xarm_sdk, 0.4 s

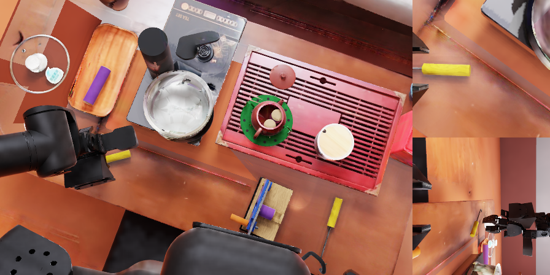R 82 -51 94, 20 95 -24, 98 -20 0, 42. L 235 325 60, 5 -9 -99, -90 -44 -1, 39. Camera 156 37 1252, 15 3 -99, 21 -98 0
right.set_servo_cartesian([82.0, -50.8, 94.0, -178.9, -76.2, 77.2])
right.set_gripper_position(342)
left.set_servo_cartesian([234.8, 325.5, 59.8, -179.7, -5.8, -63.7])
left.set_gripper_position(317)

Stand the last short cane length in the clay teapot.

right.set_servo_cartesian([122.1, -48.9, 99.4, -187.4, -77.5, 87.3])
right.set_gripper_position(341)
left.set_servo_cartesian([234.9, 324.9, 59.7, -179.7, -6.0, -63.8])
left.set_gripper_position(326)
